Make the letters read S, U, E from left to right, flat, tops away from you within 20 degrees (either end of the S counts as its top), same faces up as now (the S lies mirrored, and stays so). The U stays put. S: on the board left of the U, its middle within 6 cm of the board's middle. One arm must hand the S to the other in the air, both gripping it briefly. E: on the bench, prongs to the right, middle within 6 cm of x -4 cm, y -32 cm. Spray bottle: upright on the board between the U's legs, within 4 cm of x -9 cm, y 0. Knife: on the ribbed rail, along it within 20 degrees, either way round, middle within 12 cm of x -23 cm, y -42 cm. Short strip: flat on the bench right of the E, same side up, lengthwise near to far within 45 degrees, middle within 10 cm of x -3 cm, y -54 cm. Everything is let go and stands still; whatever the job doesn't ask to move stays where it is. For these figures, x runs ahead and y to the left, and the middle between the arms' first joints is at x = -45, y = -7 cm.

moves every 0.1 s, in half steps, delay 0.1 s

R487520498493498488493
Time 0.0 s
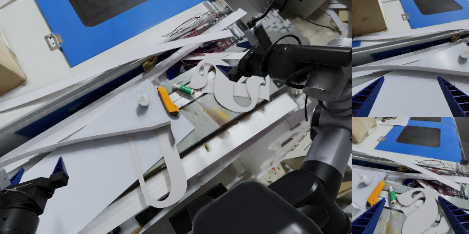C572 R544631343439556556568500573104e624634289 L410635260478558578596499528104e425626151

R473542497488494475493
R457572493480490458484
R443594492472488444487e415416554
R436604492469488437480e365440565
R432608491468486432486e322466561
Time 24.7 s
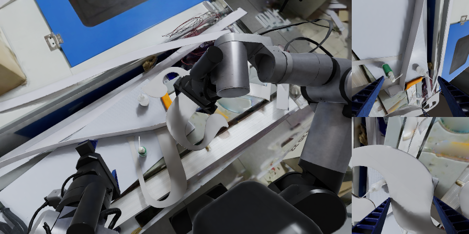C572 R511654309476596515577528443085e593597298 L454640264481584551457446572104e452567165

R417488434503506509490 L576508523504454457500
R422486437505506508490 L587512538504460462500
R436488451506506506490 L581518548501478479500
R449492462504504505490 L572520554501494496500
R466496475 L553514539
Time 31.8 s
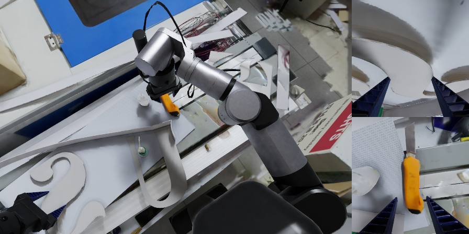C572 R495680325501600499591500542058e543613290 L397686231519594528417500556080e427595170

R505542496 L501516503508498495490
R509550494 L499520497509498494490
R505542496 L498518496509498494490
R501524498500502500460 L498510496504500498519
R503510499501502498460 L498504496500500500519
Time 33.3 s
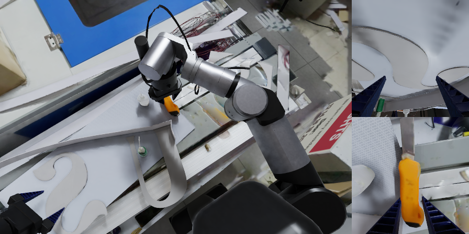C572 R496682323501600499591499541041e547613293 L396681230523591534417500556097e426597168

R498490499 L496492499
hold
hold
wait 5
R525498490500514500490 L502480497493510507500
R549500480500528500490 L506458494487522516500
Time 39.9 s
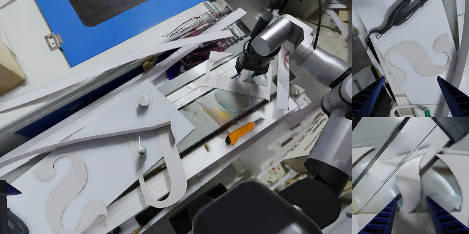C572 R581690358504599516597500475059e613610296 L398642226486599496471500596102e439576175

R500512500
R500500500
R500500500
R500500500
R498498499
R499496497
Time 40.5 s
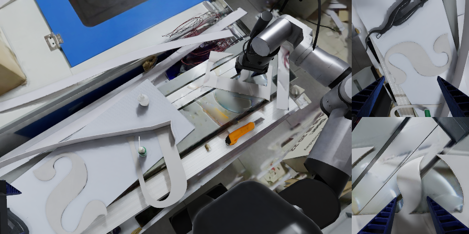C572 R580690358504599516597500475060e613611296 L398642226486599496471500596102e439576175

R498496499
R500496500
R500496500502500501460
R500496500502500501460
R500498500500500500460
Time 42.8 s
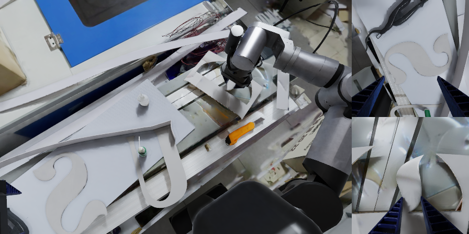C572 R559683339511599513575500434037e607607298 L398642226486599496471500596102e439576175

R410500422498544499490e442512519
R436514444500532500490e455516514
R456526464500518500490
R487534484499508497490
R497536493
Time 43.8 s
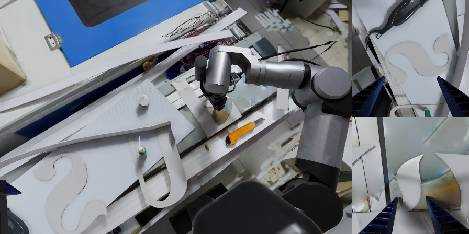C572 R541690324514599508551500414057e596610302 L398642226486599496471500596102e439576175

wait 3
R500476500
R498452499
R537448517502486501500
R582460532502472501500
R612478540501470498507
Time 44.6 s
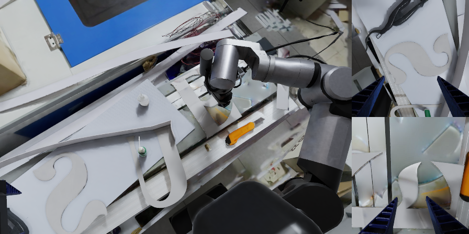C572 R547682326514599510558500419057e600607300 L398642226486599496471500596102e439576175

R615490539501466498507
R619496542501464498506
R619494542500466500500
R620494543500468500505
R624494545503468499500
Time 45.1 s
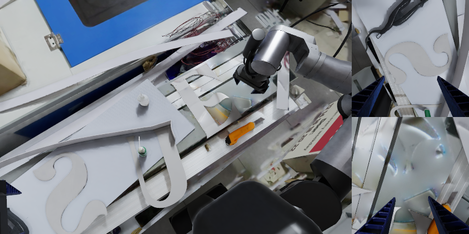C572 R578679337510598515582500443066e621604290 L398642226486599496471500596102e439576175

R621496541501468498505
R623496542501468498500
R620498543500468500505
R620500540500470500500
R596520532501486498500
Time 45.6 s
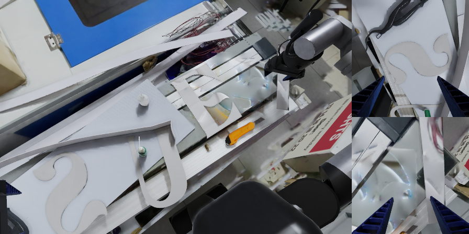C572 R609678349505598518597500475074e630601281 L398642226486599496471500596102e439576175

R575538525501498498500
R543538514
R526526508
R509512504
R503504499
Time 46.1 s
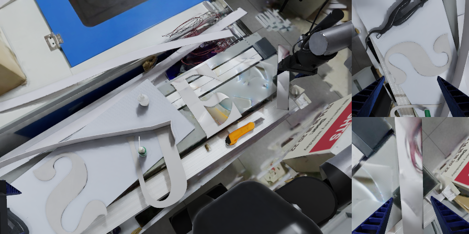C572 R623685353505598519598499479075e631603281 L398642226486599496471500596102e439576175

hold
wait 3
R498506499
R497512498501498503500
R496514495
R501512496
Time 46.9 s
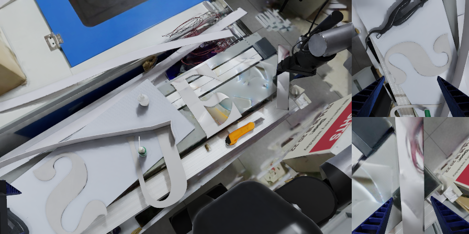C572 R622687353504598520598500480075e631603281 L398642226486599496471500596102e439576175

R501510496
R499510494500498500500
R499506497
R501508498
R500510500
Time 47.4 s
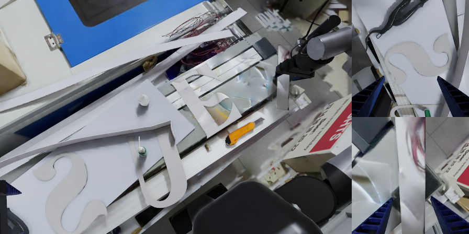C572 R622689352503598520598500481075e632603280 L398642226486599496471500596102e439576175

R500512500
R498510499
R498510499
R500500500
hold
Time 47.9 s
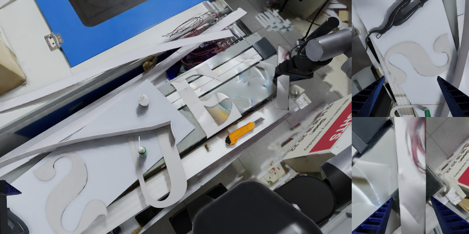C572 R622690353503598520598501481075e632603280 L398642226486599496471500596102e439576175

R500498500
hold
hold
R497498501502500501460
R497498501502500501460
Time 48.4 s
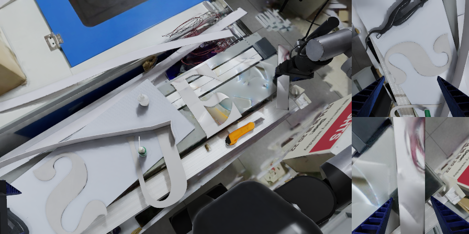C572 R622690352504598520598500481068e632603281 L398642226486599496471500596102e439576175

R499500502500500500460
R499500502500500500460
R500500500500500500460
R500500500500500500460
R500474500
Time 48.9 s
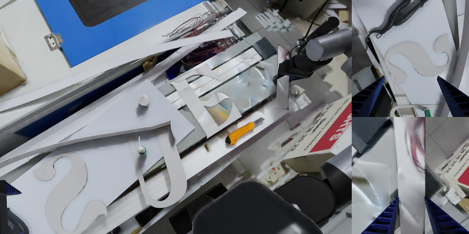C572 R622690353503598520598500481052e632603280 L398642226486599496471500596102e439576175

R500450500
R499460504
R499486504
hold
hold
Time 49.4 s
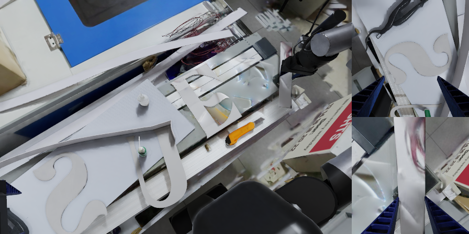C572 R622684352503598520598500481052e632602280 L398642226486599496471500596102e439576175

hold
R475498505500486500490
R447498508500474500490
R403498513502454501490
R378498516502440501490
R372498517499440502490
R382496516500444500490
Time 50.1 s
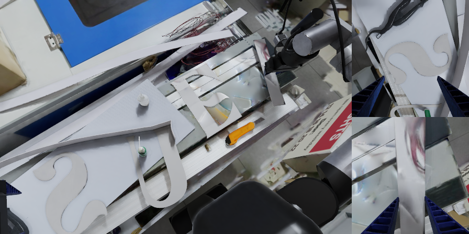C572 R602684355496598520598500517052e627604285 L398642226486599496471500596102e439576175

R419510514502462501490
R450524508502476501490
R482532502500490500490
R497534498
R504522498498500499519
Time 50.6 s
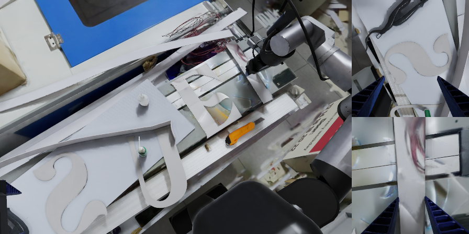C572 R586688358490598519591501542052e621608291 L398642226486599496471500596102e439576175

R502510497498500499519
R501504498498500499516
R501504498
hold
hold
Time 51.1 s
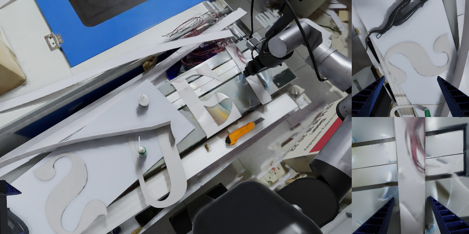C572 R586690358491598518591501542070e621608291 L398642226486599496471500596102e439576175

hold
R503474499
R502444497
R495400485507498504507
R495376468508496505507
R488374445514490507517
R480380428518486509514
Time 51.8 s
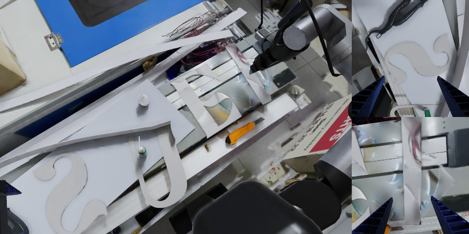C572 R587670352489597521590500544079e625602285 L398642226486599496471500596102e439576175

R483398427516488508517
R484414440514490507511
R491442458509492504509
R493462474506494502500
R496484488
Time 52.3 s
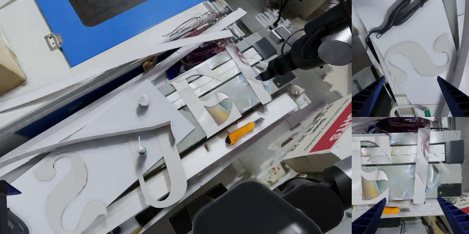C572 R584648338482593531586500551102e635596272 L398642226486599496471500596102e439576175

R498492496
hold
hold
hold
hold
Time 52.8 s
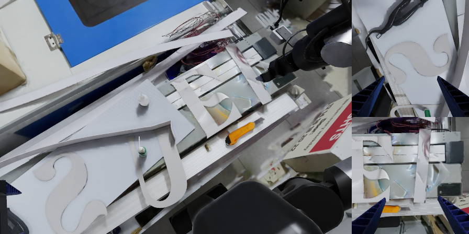C572 R584647337482593531585499552103e636596271 L398642226486599496471500596102e439576175

hold
hold
hold
hold
hold
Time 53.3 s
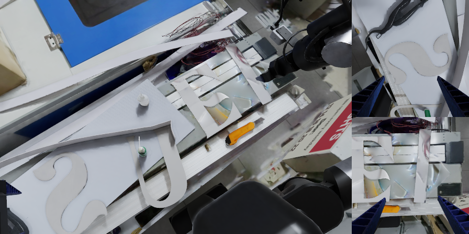C572 R583647337481593532585499552103e636596271 L398642226486599496471500596102e439576175

hold
hold
hold
hold
hold
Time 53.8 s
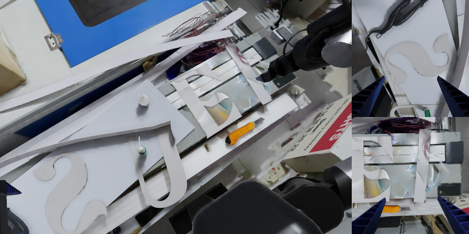C572 R583647337481593532585500552103e636596271 L398642226486599496471500596102e439576175

done
